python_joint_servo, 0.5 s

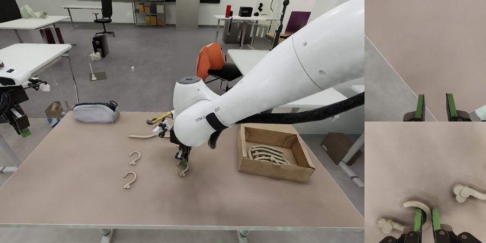R joints 24 14 19 -124 -7 138 -16, 406 -24 19, 0 0 -100, 92 -39 0, 10. L joints -25 -37 34 -144 22 111 29, 374 506 182, 0 0 -100, -51 -86 0, 29. Camera -75 4 577, 80 -2 -60, 0 -100 3
right.servo_j([0.425, 0.247, 0.334, -2.167, -0.127, 2.401, -0.278])
right.gripper.move(0.010)
left.servo_j([-0.434, -0.654, 0.596, -2.514, 0.383, 1.943, 0.507])
left.gripper.move(0.029)

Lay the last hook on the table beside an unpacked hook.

right.servo_j([0.426, 0.250, 0.332, -2.168, -0.130, 2.409, -0.277])
right.gripper.move(0.025)
